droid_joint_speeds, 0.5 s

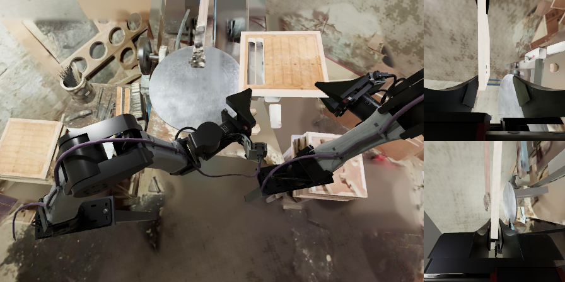R joints -70 107 47 -82 -79 -49, 205 -401 130, 87 47 -12, -13 -2 -99, 15. L joints -75 131 59 68 -12 77, 211 -212 86, 45 -89 -6, -22 -4 -98, 82. Camera -64 -56 702, 29 -6 -96, -18 -98 0

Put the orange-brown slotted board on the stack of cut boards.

[-0.08, 0.07, 0.05, -0.04, 0.03, -0.07, 1.00, -0.04, -0.35, -0.51, 0.02, -0.01, 0.00, 0.06]
